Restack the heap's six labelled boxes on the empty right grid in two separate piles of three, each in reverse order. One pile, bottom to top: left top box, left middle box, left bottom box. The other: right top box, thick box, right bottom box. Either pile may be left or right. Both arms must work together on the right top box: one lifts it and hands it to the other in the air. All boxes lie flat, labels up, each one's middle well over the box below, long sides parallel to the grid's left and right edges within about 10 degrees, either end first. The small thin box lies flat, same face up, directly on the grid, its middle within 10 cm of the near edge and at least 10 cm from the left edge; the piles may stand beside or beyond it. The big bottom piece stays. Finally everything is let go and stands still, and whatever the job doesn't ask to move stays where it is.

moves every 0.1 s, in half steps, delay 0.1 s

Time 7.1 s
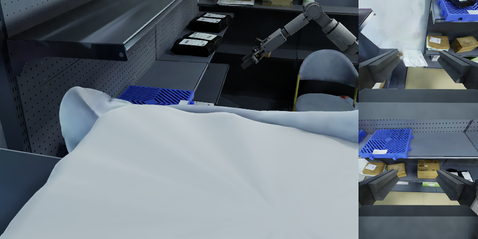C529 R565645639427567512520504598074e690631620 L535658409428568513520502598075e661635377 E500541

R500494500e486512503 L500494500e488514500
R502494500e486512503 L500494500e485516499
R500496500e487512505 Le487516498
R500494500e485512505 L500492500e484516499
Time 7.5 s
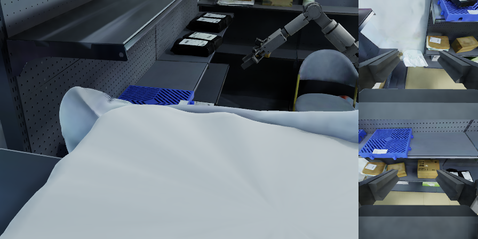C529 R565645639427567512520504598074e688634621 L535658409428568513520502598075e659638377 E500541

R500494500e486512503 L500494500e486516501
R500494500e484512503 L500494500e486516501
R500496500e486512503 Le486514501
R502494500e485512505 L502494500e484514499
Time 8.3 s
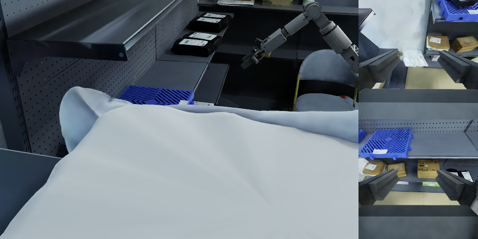C529 R565645639427567512520504598074e684638622 L535657409428568513519502598075e655643377 E500541

R500494500e484510503 Le484514501
R500494500e483510506 L502494500e482516500
R500496500e484510503 L500496500e484514501
R500494500e482510504 L500494500e482514500
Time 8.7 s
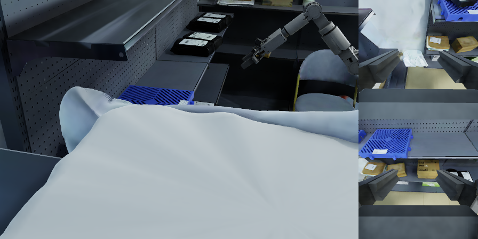C529 R565645639427567512520504598074e682640622 L535658409428568513520502598075e653646377 E500541

R500494500e484510503 L500496500e484514501
R500494500e482510504 L500492500e482514502
R500496500e484510503 L500494500e482512502
R502494502e483508506 L502494500e482514500
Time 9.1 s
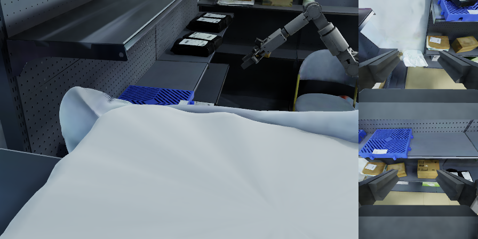C529 R565645639427567512520504598074e680642623 L535657409428568513520502598075e651648377 E500541

R500494500e484508503 L500496500e484512501
R500492500e480508504 L500494500e480512502
R500494500e484508503 L500494500e482512502
R500494500e481508506 L500494500e480512500
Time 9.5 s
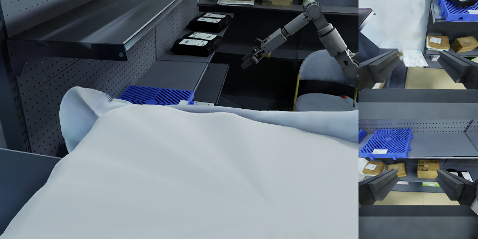C529 R565645639427567512520504598074e678643623 L535658409428568513519502598075e649650377 E500541

Re484508503 L500496500e482512502
R500494500e484506503 L502494500e482510502
R500496500e490504502 L500494500e488506500
R502494500e490502502 L500494500e488504500
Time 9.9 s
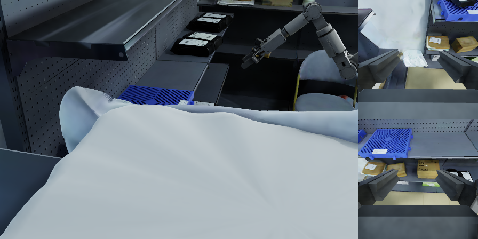C529 R565645639427567512520504598074e676645624 L535658409428568513519502598075e647652378 E500541

R500494500e488502502 L500494500e488506500
R500496500e488504502 L500496500e486506501
Re489506504 Le488508500
Re487508505 Le486510501
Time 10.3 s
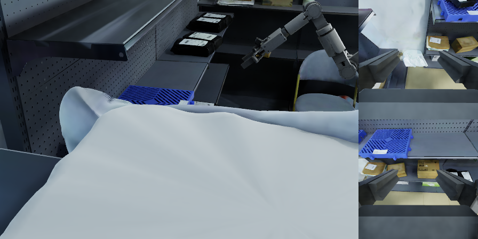C529 R565644639427567513520504598074e675645624 L534657409428568513519502598075e646652378 E500541

Re486508503 Le485512499
Re492506502 Le492508500
Re492502502 Le492504502
R500496500e490502502 L500496500e490504500
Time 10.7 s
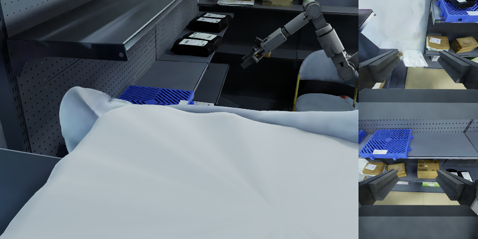C529 R565644639427567513520504598074e674646624 L534657409428568513519502598075e645653378 E500541

R500496500e488502502 L500496500e488506500
Re488504502 Le488508500
Re488506502 Le488510500
Re492504502 Le494506501
Re492502502 Le494504499
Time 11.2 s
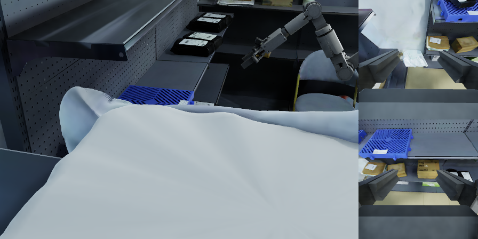C529 R565644639427567512520504598074e673647624 L534657409428568513519502598075e643654378 E500541

Re490502502 Le492504500
Re490504502 Le490506500
Re488504502 Le488508500
Re490506502 Le490508500
Re491506504 Le490508500
Re491506504 Le490508500
Re490506502 Le490508500
Re490506502 Le490508500
Re490506502 Le490508500
Re490506502 Le490508500
Re490506502 Le490508500
Re490506502 Le490508500
R498500478492500500500 L504498509495506505500
R495498456484502501500 L508496519490512512500
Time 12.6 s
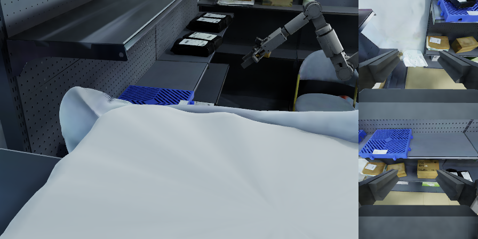C529 R565644638427567512520505598074e673646623 L534656410427567513520503598075e644654377 E500541

R493496426476502503494 L512498528484520520494
R491496404468502502494 L513498534478526523494
R488496390462502502491 L516498538479526525492
R488496382460500502495 L516496540479528525500
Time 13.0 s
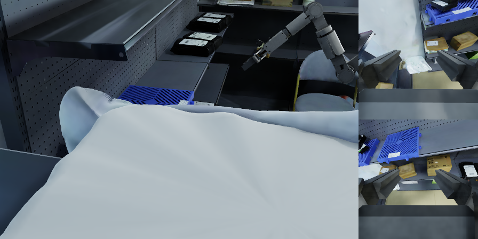C529 R564643622426568500523525594068e670646613 L536654417420557518535520592070e653656373 E500541

R488496380458500502493 L520496537477528525495
R488494382458502502495 L520496539477526525500
R491494384458502502492 L522498540479526525494
R490496382458502502495e525508442 L524496540478528525500
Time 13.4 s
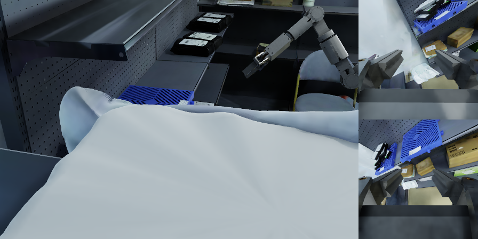C529 R562641593425562477523557579059e671646596 L541652428414542529548545575063e666656363 E500541

R490496382458502502493e533510450 L529496541477528525494
R491496384458502502500 L531496543477526525500
R491494384458502502493 L533494542478526525495
R491494384458502502495e547514460 L535494542478528525500e518476449
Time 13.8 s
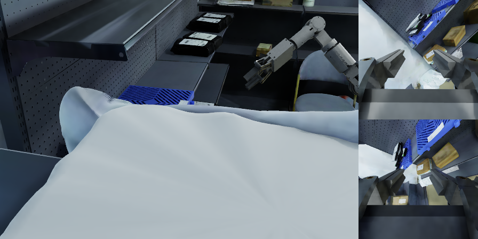C529 R559639568423550460523580555051e678647583 L547649437414531540550567555057e673652354 E500541

R491494384458502502492e550516474 L537494543477528525495e512474451
R491496385460502504495 L542494545477528527500
R491498398464502503494 L542494545477528527494
R495496405467502500500e536508478 L542496545477528525500
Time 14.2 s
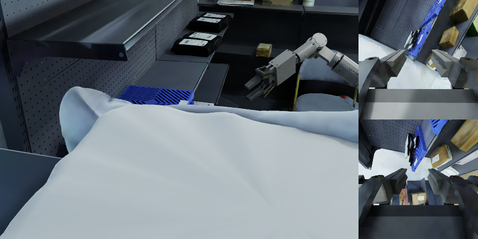C529 R557638547421536450522592531044e686649575 L555648446418523552545582534053e676648346 E500541

R497496433478502500500e524514507 L542494547477528525494
R498500458488500502500 L542492547477528527500
R496502480492500502500 L542492545477528527495
R499502494e499514535 L542494545477528525500e460468461
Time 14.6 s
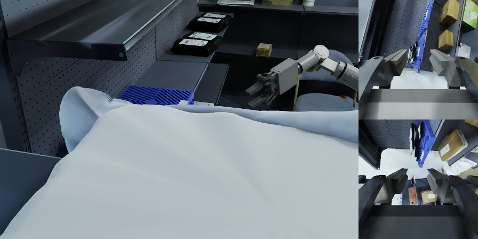C529 R556637534420527446522596516042e691650573 L564646457426518565531594510046e673643339 E500541

Re494518550 L539494543478528525495e454468464
R499502504 L537492540480526524500
L529494531485518517500
Re494510540 L518496521490510510500
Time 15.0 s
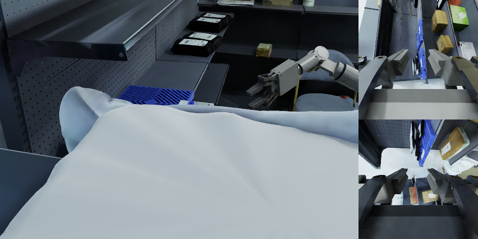C529 R556637533421527445522596515042e691652578 L573645465437517576514598490042e666637333 E500541

Re493512544 L508498509495504505500
hold
hold
hold
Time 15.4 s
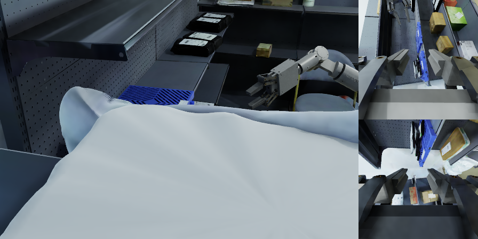C529 R556637533420526445521596515042e691653581 L574645467439518577511598486042e663636332 E500541

hold
hold
hold
B505498501
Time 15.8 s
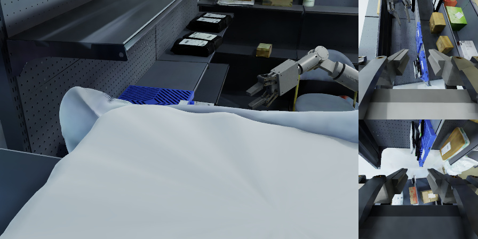C529 R556637533421527445522596515042e690653583 L574645467439518577511598486042e663636332 E500541

B509496502
B514494503
B517493503
B518493503
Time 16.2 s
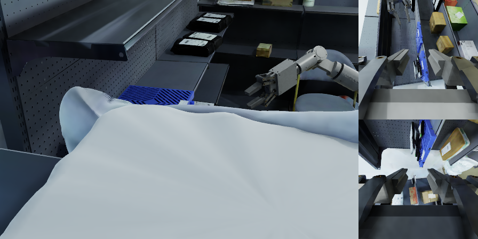C529 R554637534421527445522596515042e689653584 L572645468439518577511598486042e661636333 E500541

B518493503
B518493504
B518492504
B518492504
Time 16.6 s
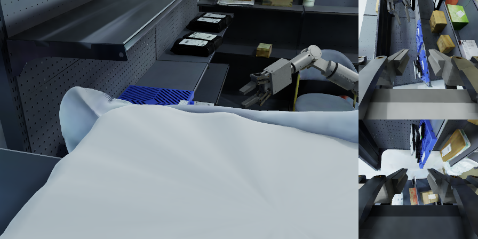C529 R550637536421527445522596516042e684653586 L568645470439518577511598486042e658636335 E500541

B518492504
B518492504
B518493503
B518493503
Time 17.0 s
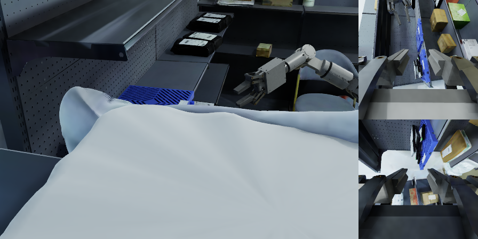C529 R546637537421527444522596516042e680653588 L565645471438518576511598486042e655636337 E500541

B518493504
B518492504
B518492504
B518492504
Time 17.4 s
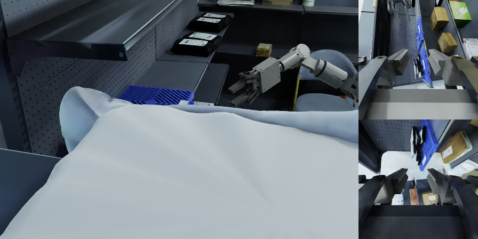C529 R541637539422527444521596516042e675653591 L561645473438518576511598486042e652636339 E500541

B518492504
B518492504
B517493504
B517493503
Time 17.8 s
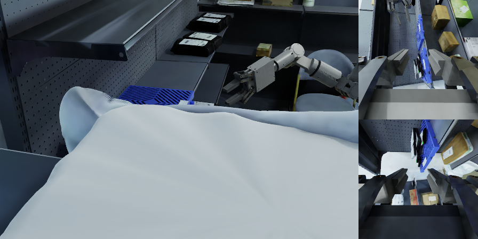C529 R537637540422527443521596516042e670653593 L557645475437518576511598486042e649636342 E500541

B517493503
B518492504
B518492504
B518492504
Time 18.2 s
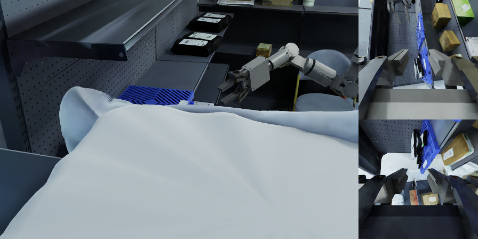C529 R533637542422527443521596516042e666653595 L553645476437518575511598486042e646636344 E500541

B518492504
B518492503
B518493504
B518493504
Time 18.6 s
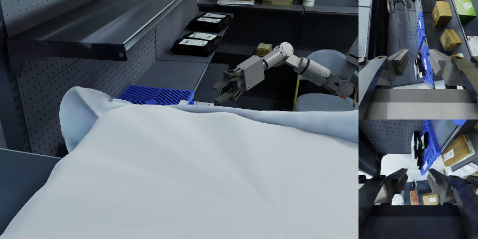C529 R528637543423527442521596516042e660653598 L548645478436518575511598486042e642636346 E500541

B518493504
B518492504
B518492504
B518492503
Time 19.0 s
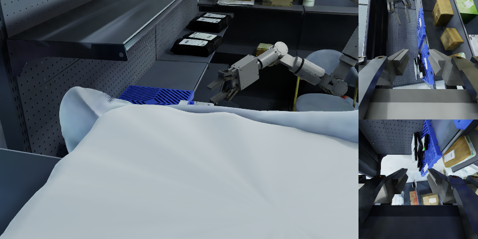C529 R524637544423527442521596516042e656653600 L545645479436518574511598486042e640636348 E500541

B518492503
B518492503
B518492504
B518493504
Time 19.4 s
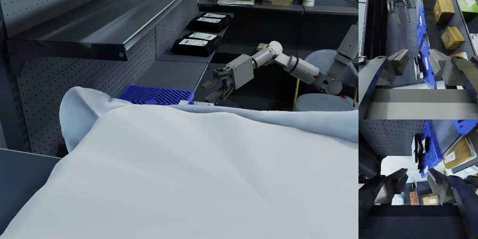C529 R519637546423527441521596516042e651653602 L541645481435518574511598486042e636636350 E500541

B518493504
B518493504
B518492504
B518492504
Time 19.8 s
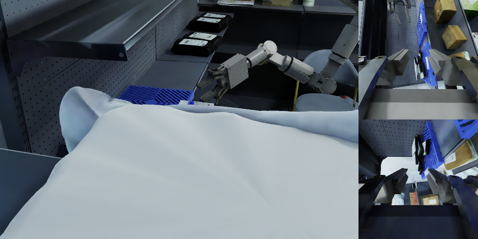C529 R515637547424527441521596517042e646653604 L537645482435518574512598487042e633636352 E500541

B518492504
B518492504
B518493504
B518493504
